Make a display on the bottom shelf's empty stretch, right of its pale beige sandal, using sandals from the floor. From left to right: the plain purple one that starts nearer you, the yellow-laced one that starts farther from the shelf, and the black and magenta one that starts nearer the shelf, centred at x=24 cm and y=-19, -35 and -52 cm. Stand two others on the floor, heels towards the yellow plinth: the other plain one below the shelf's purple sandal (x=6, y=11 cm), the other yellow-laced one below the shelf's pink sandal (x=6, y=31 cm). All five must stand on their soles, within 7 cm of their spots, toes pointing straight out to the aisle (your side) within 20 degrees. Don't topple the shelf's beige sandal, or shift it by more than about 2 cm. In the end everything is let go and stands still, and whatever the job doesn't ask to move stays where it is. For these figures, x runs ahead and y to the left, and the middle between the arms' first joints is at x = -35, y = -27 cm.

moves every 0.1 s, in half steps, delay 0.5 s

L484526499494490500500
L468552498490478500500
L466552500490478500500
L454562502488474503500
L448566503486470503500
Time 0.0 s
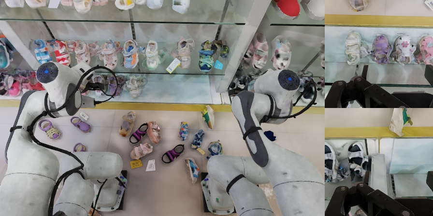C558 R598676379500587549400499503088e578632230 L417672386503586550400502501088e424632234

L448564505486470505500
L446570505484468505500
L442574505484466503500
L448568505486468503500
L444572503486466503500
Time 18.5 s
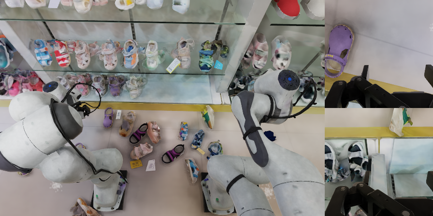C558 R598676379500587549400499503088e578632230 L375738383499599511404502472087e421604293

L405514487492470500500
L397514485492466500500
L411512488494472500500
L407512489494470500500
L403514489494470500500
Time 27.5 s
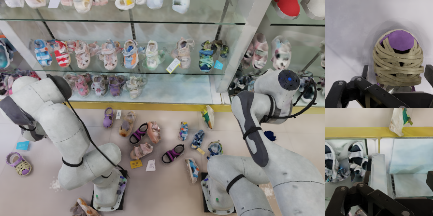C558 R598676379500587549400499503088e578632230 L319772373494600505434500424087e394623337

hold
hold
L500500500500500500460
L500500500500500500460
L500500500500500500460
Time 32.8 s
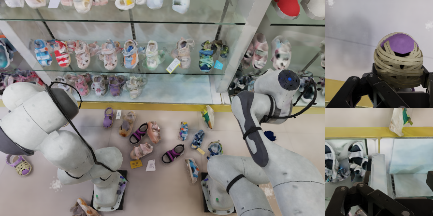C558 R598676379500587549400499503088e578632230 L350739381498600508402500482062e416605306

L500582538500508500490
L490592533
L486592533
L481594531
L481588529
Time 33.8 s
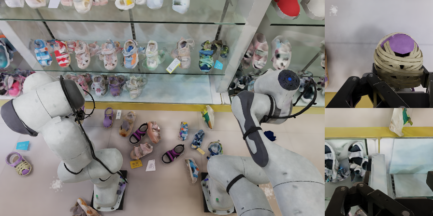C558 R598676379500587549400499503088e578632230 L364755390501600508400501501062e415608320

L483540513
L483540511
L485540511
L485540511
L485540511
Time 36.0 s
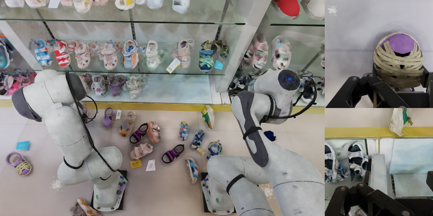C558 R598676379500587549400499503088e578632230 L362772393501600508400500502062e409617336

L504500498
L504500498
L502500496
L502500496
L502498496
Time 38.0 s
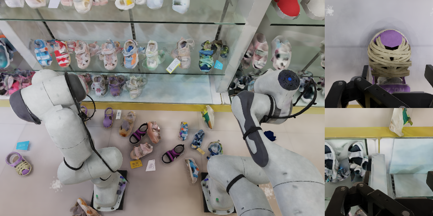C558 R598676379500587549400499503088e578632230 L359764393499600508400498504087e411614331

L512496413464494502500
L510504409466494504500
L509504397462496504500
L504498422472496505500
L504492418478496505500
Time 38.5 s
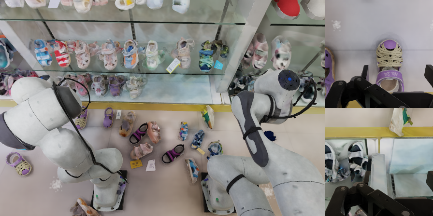C558 R598676379500587549400499503088e578632230 L362741383501600494400501503087e417605309

L504490412482496505500
L507488396482498505500
L506486412486498505500
L510486409492498506500
L511486407496498506500
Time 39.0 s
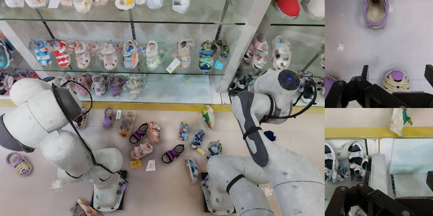C558 R598676379500587549400499503088e578632230 L366744369501597475400502503087e417605307

L513486399498500506500
L510486413
L510486423504500506500
L507486436506500506500
L505488444508500506500
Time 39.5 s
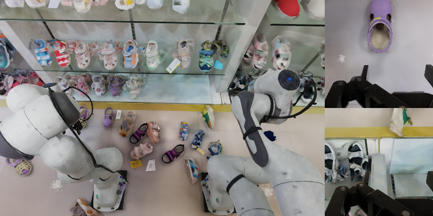C558 R598676379500587549400499503088e578632230 L368745355501595467400503505087e418604301

L502490452508500506500
L500490460508502506500
L498492468508502506500
L497492472508502506500
L495492474506502504500
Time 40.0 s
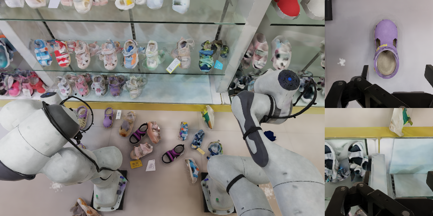C558 R598676379500587549400499503088e578632230 L371746341500594467400503506087e422604289

L495490474506502504500
L493490474506502504500
L491490480504502506500
L491490486504502506500
L490490490504502506500e504510464
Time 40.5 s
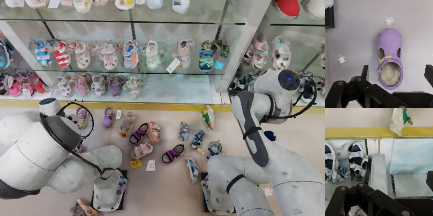C558 R598676379500587549400499503088e578632230 L372746335500596470400502507087e425605280

L490490492e502508468
L490490494
L492490496
L494490500
L498494500
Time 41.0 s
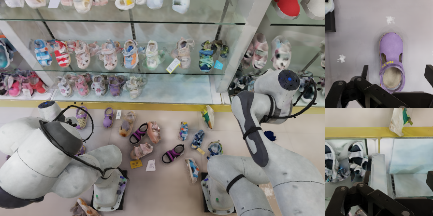C558 R598676379500587549400499503088e578632230 L373746332500596472400502507087e427606276

L500496500
hold
hold
hold
hold
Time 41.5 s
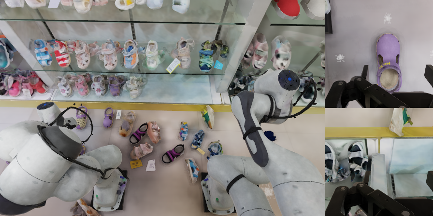C558 R598676379500587549400499503088e578632230 L371745331498597474400500509087e428607273

hold
hold
hold
hold
hold
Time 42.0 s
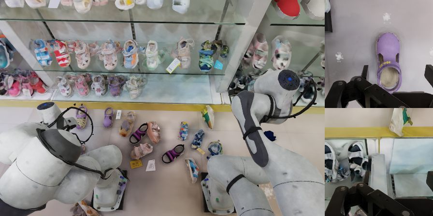C558 R598676379500587549400499503088e578632230 L372745332497597475400500508087e428607271

L498528494
L497558488498498500500
L499576486
L501596484
L501600484
L497596484
L497578484
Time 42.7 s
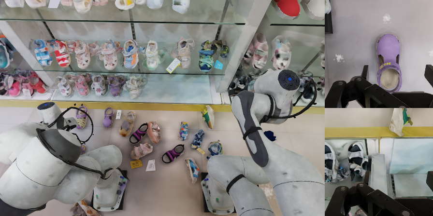C558 R598676379500587549400499503088e578632230 L372745331497596474400499508087e428607271

L495568486
L493556488
L492546492
L490540492
L490536494
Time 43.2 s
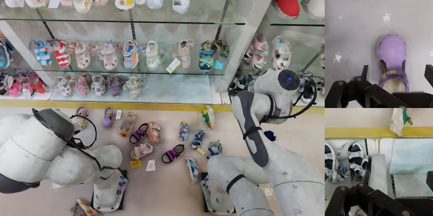C558 R598676379500587549400499503088e578632230 L372758329497596474400499507087e420605286

L490534494
L490534494
L492534494
L492532492
L492526494
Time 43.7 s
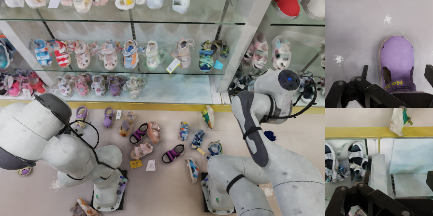C558 R598676379500587549400499503088e578632230 L373766328498596473400500508087e415605299

L492520494
L492514496
L494512496
L494512498
L496512498
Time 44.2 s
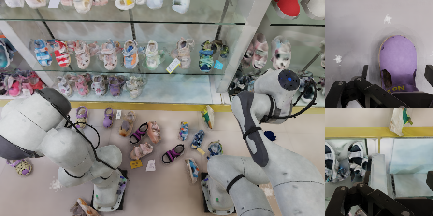C558 R598676379500587549400499503088e578632230 L373770327498596473400500508087e412606305

L496512496
L496510494
L496506496
hold
hold
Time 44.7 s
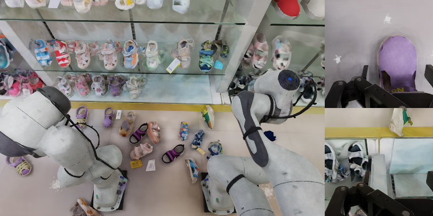C558 R598676379500587549400499503088e578632230 L372770327498596473400500508087e411606307

hold
L502496502
L502496502
L504496502
L504496502
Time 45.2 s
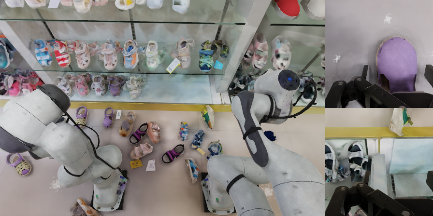C558 R598676379500587549400499503088e578632230 L372772327498596473400500507087e410607309

L504496502
L504496502
L504496502
L504496502
L504496502
L502496500
L502496500
L504498498
L504498498
L504500496
L504500496
L502500496
L502500498500500498460
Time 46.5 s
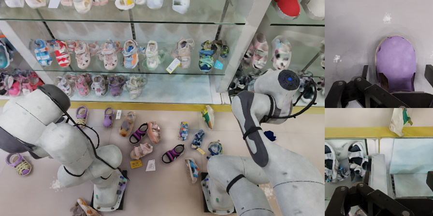C558 R598676379500587549400499503088e578632230 L371772327497596473400499507087e410607309

L500500498500500500460
L500500500500500500460
L500500500500500500460
L500500500500500500460
L500502500500500500460
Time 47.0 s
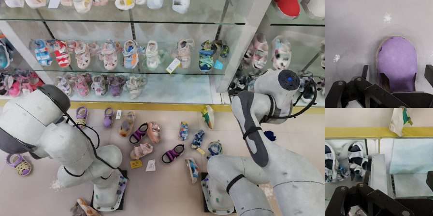C558 R598676379500587549400499503088e578632230 L372772327498596473400500507087e410607309

L498502500500500500460
L498502500500500500460
hold
hold
hold
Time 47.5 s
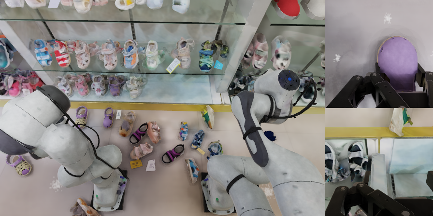C558 R598676379500587549400499503088e578632230 L372771327498596473400500507054e410606308

hold
L498474504
L498446508
L499412514
L499386522
L503366530
L510358532508500498490
L511394527508502498490
L513432523508502498490
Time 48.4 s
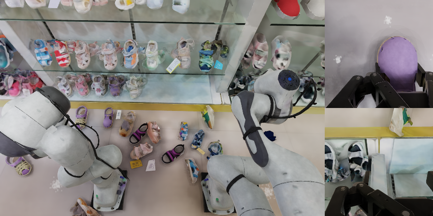C558 R598676379500587549400499503088e578632230 L372769326498596471400500507054e412606304

L513470515506502496490
L516492509
L514502507
L512502507
L508500508
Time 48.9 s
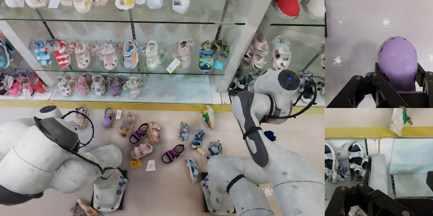C558 R598676379500587549400499503088e578632230 L370749329496596472400498506054e425606278

L504500508
L502498506
L498498504
L496498502
L494498500
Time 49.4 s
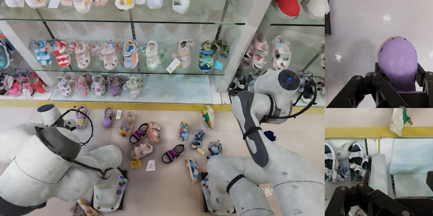C558 R598676379500587549400499503088e578632230 L372747329498596474400500507054e427607273

L494498500
L494500500
L496500500
hold
hold
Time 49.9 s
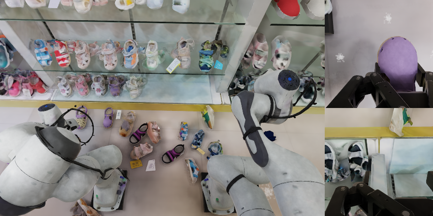C558 R598676379500587549400499503088e578632230 L373747330499596474400501507054e427607273

hold
hold
hold
hold
hold
hold
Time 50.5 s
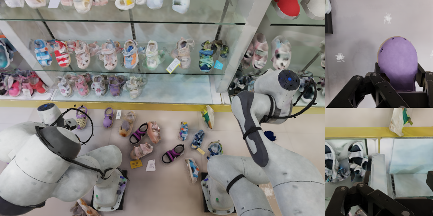C558 R598676379500587549400499503088e578632230 L372747330498596474400500507054e427607273

L521496523498500502490
L540492544
L553490555496502502490
L561488561
L565488559496502502490
L567490559
L550492542
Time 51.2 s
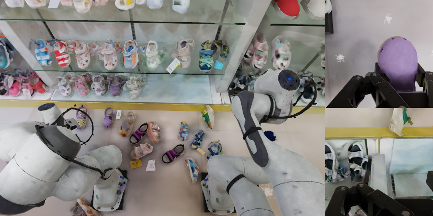C558 R598676379500587549400499503088e578632230 L373747331499596473400501507054e427607274

L552492540500500504490
L556492539500500504490
L566490545502502502490
L554492535
L558492535502502502490
